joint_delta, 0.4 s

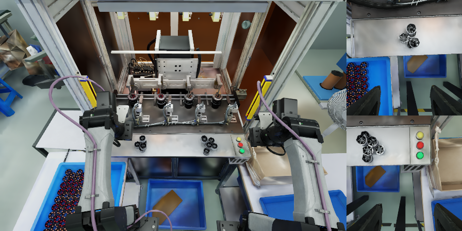R joints -7 74 86 -76 -4 -8, 278 -253 295, 44 1 -90, 3 -100 1, 50. L joints 12 75 88 -77 4 10, 279 275 297, 44 1 -90, 1 -100 -1, 50. Camera -103 60 876, 64 3 -77, 5 -100 0

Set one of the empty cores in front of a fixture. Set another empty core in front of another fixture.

R596561432588554624499 L466575444596479460499
